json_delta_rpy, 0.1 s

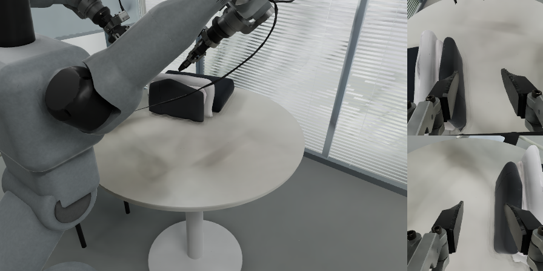R 465 -35 248, -19 66 -72, 93 36 8, 46. L 421 111 253, 22 -69 -69, -97 -22 -8, 45. Camera -289 -696 635, 66 51 -55, 61 -79 0

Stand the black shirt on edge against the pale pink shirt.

{"left": {"grip": 0.46}}
